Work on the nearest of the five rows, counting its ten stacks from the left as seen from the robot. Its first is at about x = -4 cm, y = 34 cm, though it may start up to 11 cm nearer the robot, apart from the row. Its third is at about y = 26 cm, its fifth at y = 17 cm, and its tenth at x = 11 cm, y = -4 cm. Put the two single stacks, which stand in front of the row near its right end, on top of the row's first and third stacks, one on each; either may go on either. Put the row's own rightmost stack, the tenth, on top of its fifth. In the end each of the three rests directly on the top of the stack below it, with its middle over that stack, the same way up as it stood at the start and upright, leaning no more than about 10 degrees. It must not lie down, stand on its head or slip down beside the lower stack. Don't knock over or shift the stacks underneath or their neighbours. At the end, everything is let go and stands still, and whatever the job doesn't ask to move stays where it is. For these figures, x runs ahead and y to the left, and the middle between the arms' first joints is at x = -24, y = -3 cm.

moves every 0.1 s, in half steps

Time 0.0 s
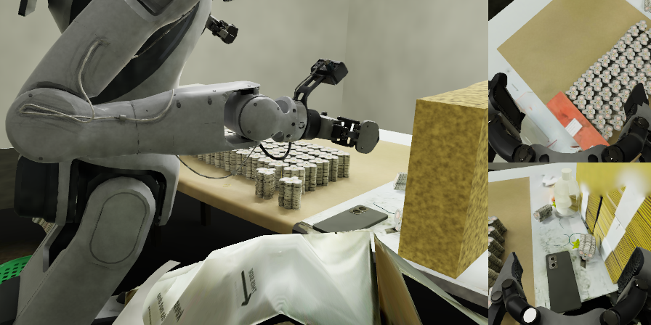C518 R557553469586523545547499412121e430536410 L496520630582557499499500400121e395529589

L503506486503508504500
L504514472504516505500
L507524454507524508494e465462515
L509532441509530512494e458448523
L506538433511534517492
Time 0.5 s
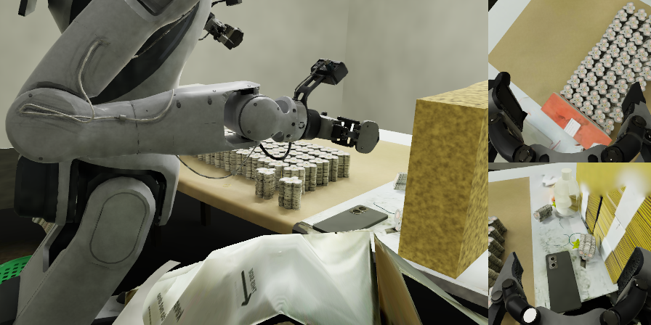C518 R557553469586523545547499412121e430536410 L498525620577562487480505402115e390523593

L507538431510534515495
L509534432511536513493e485450533
L509534432510536515495e487440541
L505540432511536517493
L507538431510536515500
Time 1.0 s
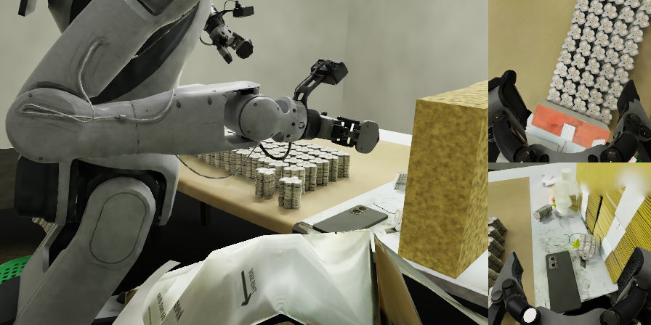C518 R557553469586523545547499412121e430536410 L500534603562573472449510414105e389512601

L509534432511534513494
L509532432511534513500e523446546
L509532432511536513493e532436551
L506536435512538516495
L506534433511536513493
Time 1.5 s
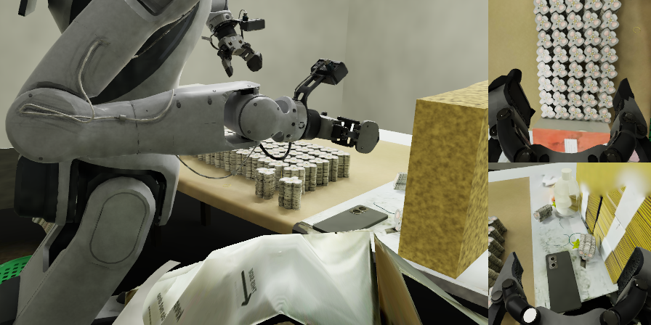C518 R557553469586523545547499412121e430536410 L502542585543582462424510435096e398499613

L506534438511536513495
L505534437513536514493
L504534446515534515495e646244520
L514532432514538512494e677236500
L516538424518546517500e713214485
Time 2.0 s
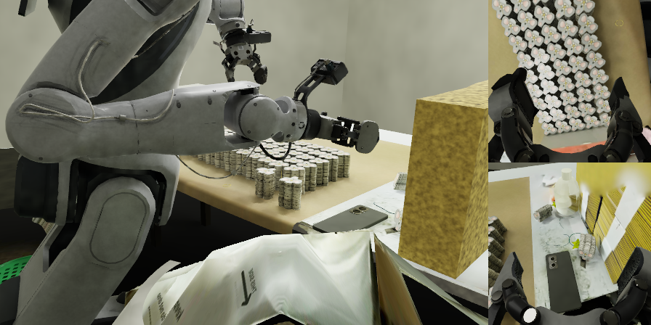C518 R557553469586523545547499412121e430536410 L503549572527587459411506455087e413487620

L516544415522554519493e744202465
L515548408526560519495e767188446
L513552409532564513493e773180427
L512554418539564507495e771180405
L508558430544564503493e762190384
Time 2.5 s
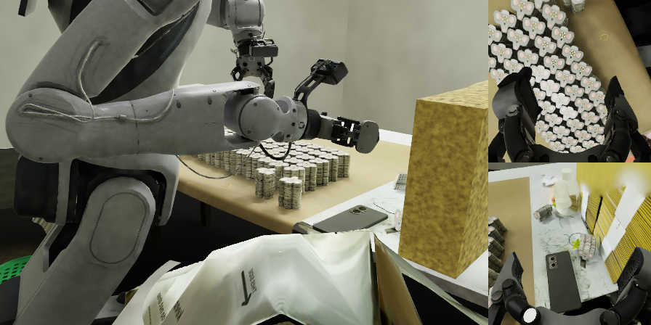C518 R557553469586523545547499412121e430536410 L507555550510589456401503483077e438481620

L507562445548562499495e745214361
L505564469552560496493e719252345
L510566499557556492495e678312342
L520556506551550489494e627396361
L516538470529540493500
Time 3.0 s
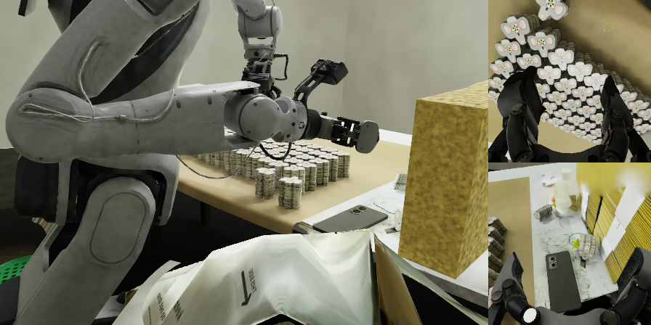C518 R557553469586523545547499412121e430536410 L509567537500598482404505527068e476451596

L511532442515536497493
L509532437515534497495
L506520460508520498500
L505516466507518499495
L509518466508520498500
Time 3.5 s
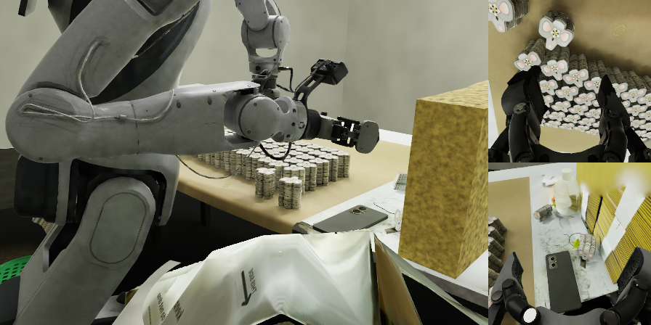C518 R557553469586523545547499412121e430536410 L511573526499600492413503549060e488454581

L506518460508522498500
L503514474505514498500
L505510478505510498500
L505510482505510498500
L503508481504510497500
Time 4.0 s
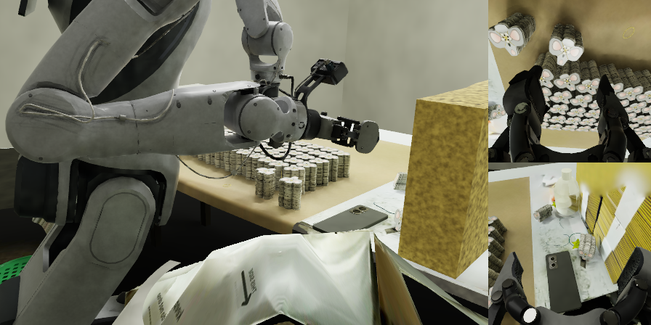C518 R557553469586523545547499412121e430536410 L512576520500600497419502559059e493457573

L502508488503508499500
L502506488503506499500
L502504488503506499500
L501504489
L503506490501504498500
